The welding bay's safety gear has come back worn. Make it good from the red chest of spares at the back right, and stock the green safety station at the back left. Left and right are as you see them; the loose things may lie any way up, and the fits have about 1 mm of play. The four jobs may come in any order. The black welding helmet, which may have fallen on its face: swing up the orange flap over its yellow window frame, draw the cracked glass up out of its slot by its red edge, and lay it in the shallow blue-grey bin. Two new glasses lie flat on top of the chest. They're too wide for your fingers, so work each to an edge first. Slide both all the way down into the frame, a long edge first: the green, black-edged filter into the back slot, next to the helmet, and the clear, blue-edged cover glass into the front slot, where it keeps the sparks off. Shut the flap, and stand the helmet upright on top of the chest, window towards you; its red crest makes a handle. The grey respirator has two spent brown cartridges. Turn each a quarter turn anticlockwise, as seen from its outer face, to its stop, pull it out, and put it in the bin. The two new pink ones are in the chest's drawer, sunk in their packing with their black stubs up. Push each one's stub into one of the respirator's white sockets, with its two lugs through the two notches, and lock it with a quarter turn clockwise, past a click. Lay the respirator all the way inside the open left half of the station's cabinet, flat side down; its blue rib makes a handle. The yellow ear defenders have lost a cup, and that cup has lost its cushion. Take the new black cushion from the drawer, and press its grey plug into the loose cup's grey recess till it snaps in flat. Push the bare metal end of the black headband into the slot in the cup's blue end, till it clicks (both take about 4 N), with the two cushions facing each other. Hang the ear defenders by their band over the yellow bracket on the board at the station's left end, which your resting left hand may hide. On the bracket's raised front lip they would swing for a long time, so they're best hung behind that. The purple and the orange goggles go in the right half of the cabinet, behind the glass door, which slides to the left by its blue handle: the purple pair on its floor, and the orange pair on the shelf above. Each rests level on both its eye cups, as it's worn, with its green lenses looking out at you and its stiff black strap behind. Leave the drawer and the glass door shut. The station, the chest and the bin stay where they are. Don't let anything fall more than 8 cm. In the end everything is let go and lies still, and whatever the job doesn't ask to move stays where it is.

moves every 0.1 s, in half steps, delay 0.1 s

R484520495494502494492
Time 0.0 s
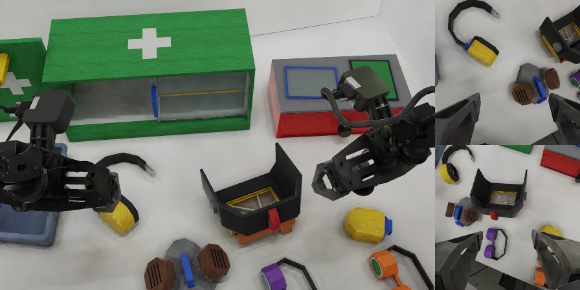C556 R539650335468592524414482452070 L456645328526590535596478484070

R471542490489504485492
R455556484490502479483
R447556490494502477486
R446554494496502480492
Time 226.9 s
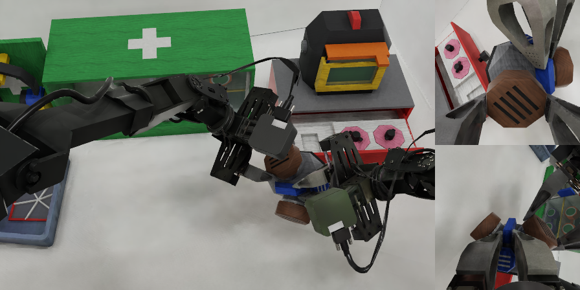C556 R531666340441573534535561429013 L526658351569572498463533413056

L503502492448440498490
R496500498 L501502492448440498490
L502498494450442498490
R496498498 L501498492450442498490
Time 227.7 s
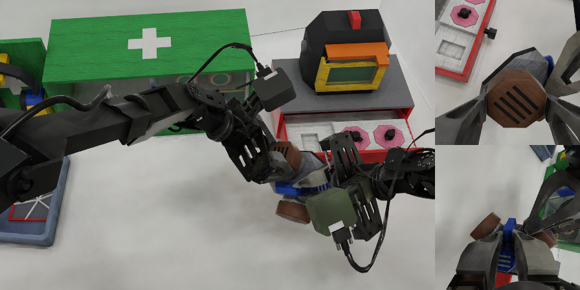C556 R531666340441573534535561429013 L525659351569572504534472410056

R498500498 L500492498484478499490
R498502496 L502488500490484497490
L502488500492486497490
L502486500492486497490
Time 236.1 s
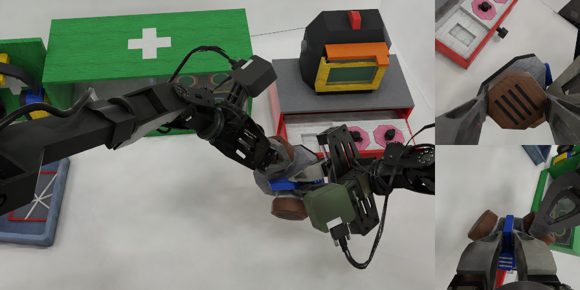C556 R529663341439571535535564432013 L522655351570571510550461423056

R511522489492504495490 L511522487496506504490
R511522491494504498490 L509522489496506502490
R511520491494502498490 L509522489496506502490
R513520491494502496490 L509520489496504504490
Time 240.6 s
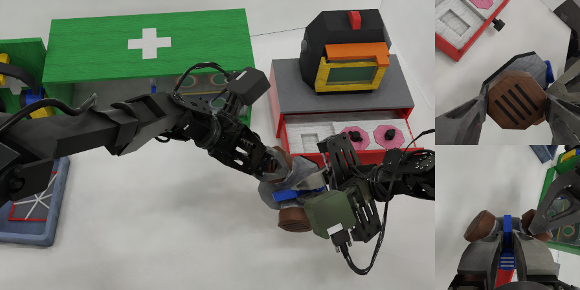C556 R530666339441574533536561430012 L521659350573568504549453427056

R502500504 L487484507
L492488505
L494488504
L492488505
L494488506
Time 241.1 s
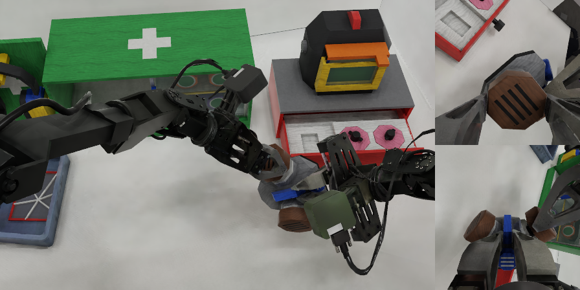C556 R530666339441574533536561430012 L520658350573568505549453427056

L496490506
L498496502
hold
hold
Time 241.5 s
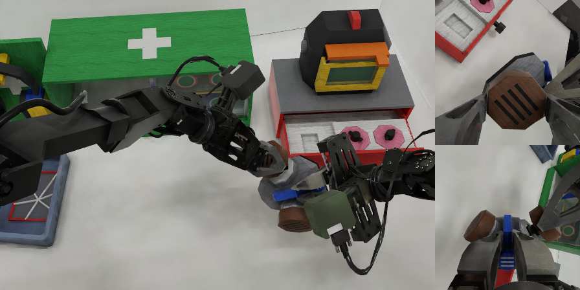C556 R530666339441574533536561429012 L520657350573568506549453427056

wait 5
L474484500502502502490
L446468500504504504490
R492502499481516509490 L402488498509508517490
R482504497465534515490 L374516496512512527490
R474508496450548520490 L360538493509514535490
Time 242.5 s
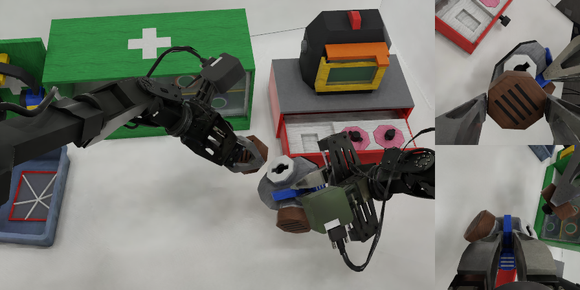C556 R529666339441574532525554420012 L505655350568573506550460423056

R466508493444552522490 L356542493509516535490
R463508489440554523490 L356544489505518537490
R463508489438554521490 L354544489501516536490
R465508489438556519490 L354544489497516536490
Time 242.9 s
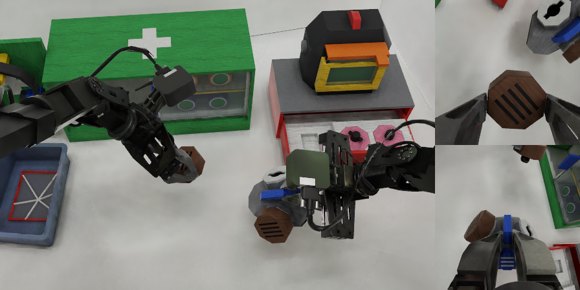C556 R523668338441577525485520403012 L480662349551586504549474417056

R465508489438556519490 L354544489495516536490
R463508489438556517490 L355546487491516535490
R463506491439556515490 L355546485487518535490
R463506489439556513490 L355548485481518535490
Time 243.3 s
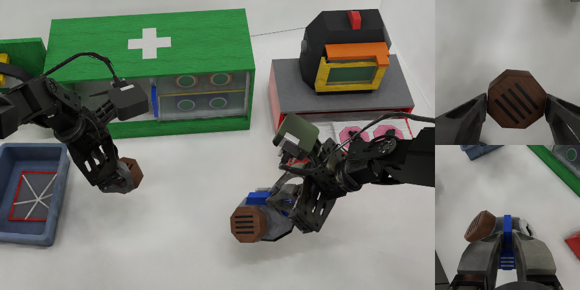C556 R516669336440578517448478417012 L454668347531595497546482413056

R463504489439556511490 L354546491477518534490
R463506489439554511490 L354544493475520532490
R463506489441554509490 L354544495476522530490
R469504492451544506490 L374552496476520524490
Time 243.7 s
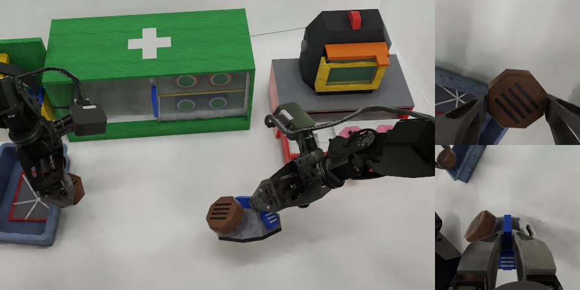C556 R510670335439579508426448458012 L429675345511598481539479411056

R473502490461534505490 L394562496478518520490
R485498493480516502490 L434580499485512513490
R490496495494504502490 L466590503494506506490
R494496496 L488586505
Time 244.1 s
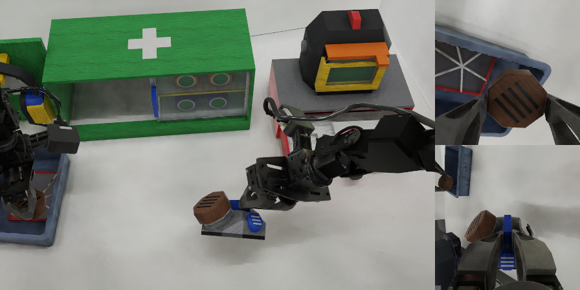C556 R506670335439579504422441481012 L416688344501596471536473411056

R496496494 L494578506
R496494494 L498550504
R496494496 L502526502
R496496496 L502510502
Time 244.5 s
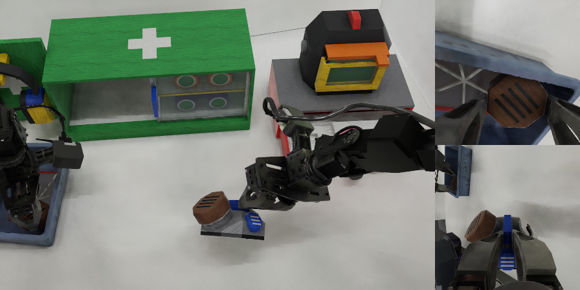C556 R506670335439579504422441480012 L415696344500596472535473410056

R498496498 L502508502
R498496498 L502508502498502500515
R500496500 L502508502498502500515
R500496500 L502504502500502500512
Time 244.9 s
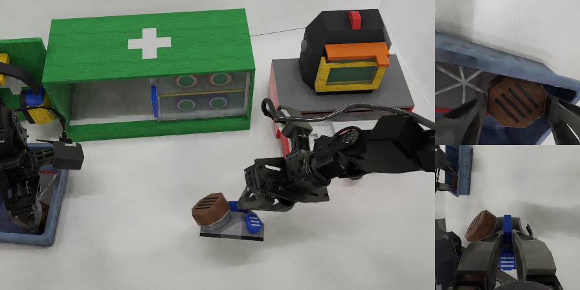C556 R506670334439579504422441480012 L415697344501596471535473410067

hold
hold
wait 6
L501466510
R502502500 L502432520
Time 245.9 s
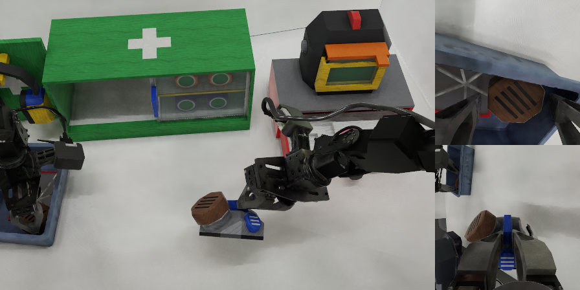C556 R506669335439579504422441479012 L415696344501596471535472410068

L536404523501508490500
L571396520502516480500
L612412507501526468500
L633432496501530462500
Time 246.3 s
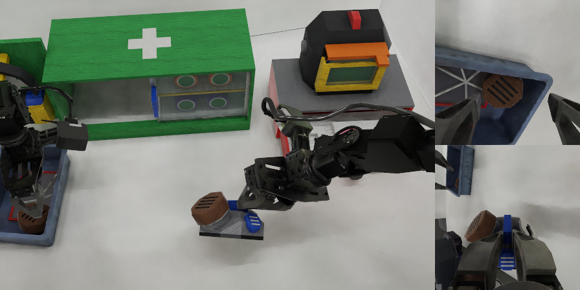C556 R506669335438579504422441479012 L425682346508595469523468408068

L645444489499534456500
L648448482500536454500
L648448476498536452500
L648448476498538452500
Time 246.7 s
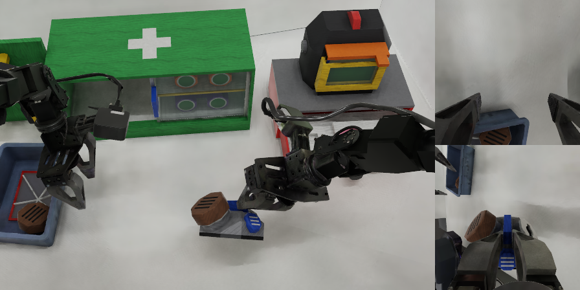C556 R506669334438579504422441479012 L451673345525590465493466406068

L648448476498538450500
L648448480498538450500
L644448485498538450500
L638450485498536450500
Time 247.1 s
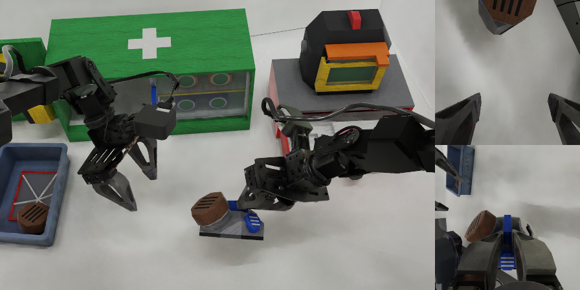C556 R506669334438579504422441479012 L476665340540580455460471413068

L607462488497528460500
L581468492498520470500
L544482499499510482500
L522488504499504490500
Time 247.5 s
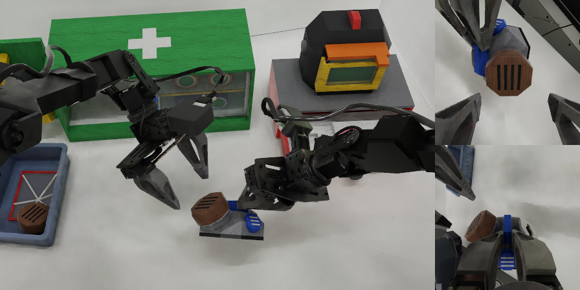C556 R506669334439579504422441479012 L491660338547571448443479420068

L508492503
L504494502
L504494502
L504494502
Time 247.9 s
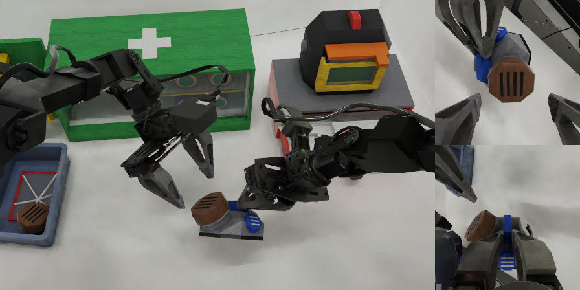C556 R506669334439579504422441479012 L492660338548570447443479421068

L504496502
L502496502
hold
hold
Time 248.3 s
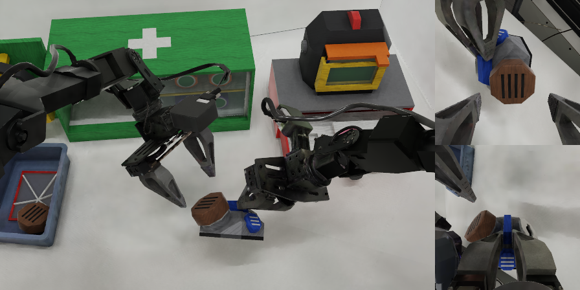C556 R506669334439579504422441479012 L492659338549570447443480421068

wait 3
L509512493
L515522487500500498500
L518528481
L512528477
L510522477
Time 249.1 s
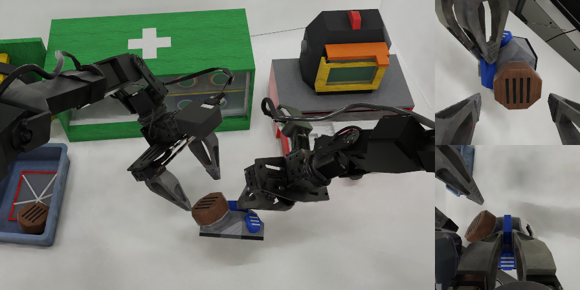C556 R506669334439579504422441479012 L495662337550570448442482420068

L508520481
L508518481
L507518483
L505516482
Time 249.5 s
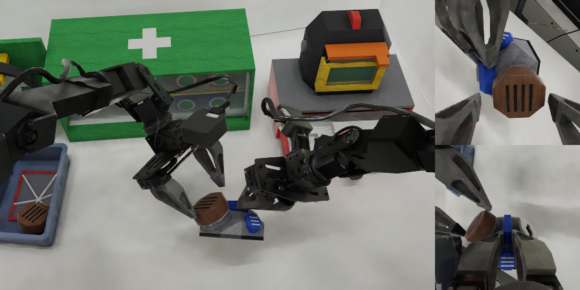C556 R506669334439579504422441479012 L496664336550570448443482420068

L506516480
L505514482
L501512484
L501508488
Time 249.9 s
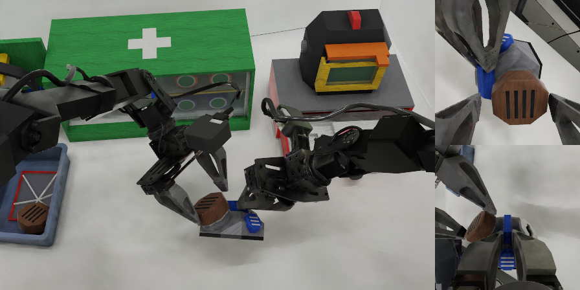C556 R506669334439579504422441479012 L497666334550570448443482420068

L499506490
L499506490
L499506490
L499506490
L497506492498500500460
L498502496500500500460
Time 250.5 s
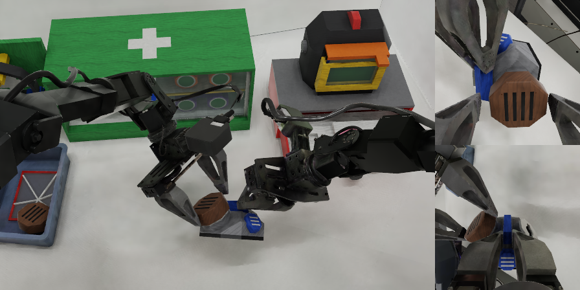C556 R506669334439579504422441479012 L497667333549569447442481421056

L500502496500500500460
L498500500500500500460
L500500500500500500460
hold
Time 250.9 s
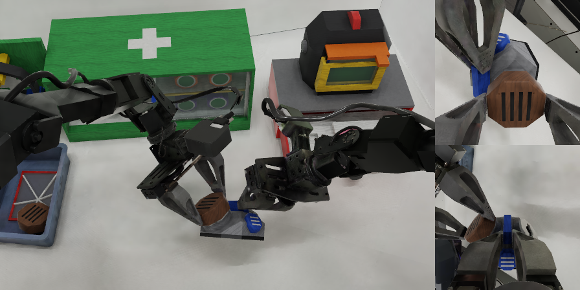C556 R506669335439579504422441479012 L497667333549569447442481421056

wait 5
L498500500485480513490
L500500500472462526490
L500498500463446537490
L498500502459440541490
L498500500459440543490
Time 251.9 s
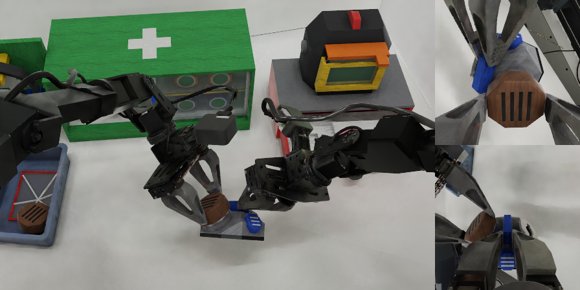C556 R506670334439579504422441479012 L497667333550569448474454415056

L500498500459440543490
L500498500459440543490
L498498500459440543490
L498498502461440543490
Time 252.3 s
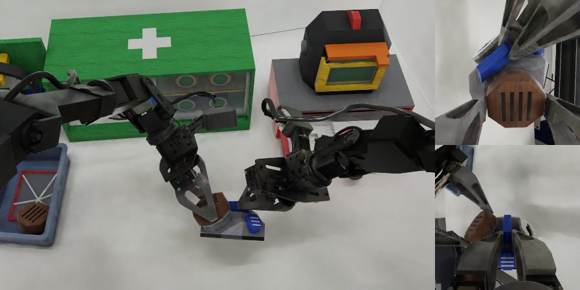C556 R506670334439579504422441479012 L497667333552568448521431430056

L500498502461440543490
L500496502465448537490
L500496502471456532490
L498498502484474519490
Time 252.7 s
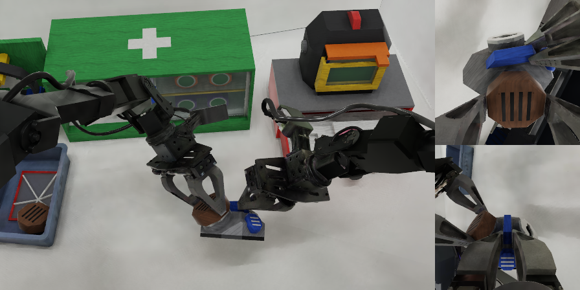C556 R506670334439579504422441479012 L497667333552569449558428462056

L498498502495490508490
hold
L498498504
hold
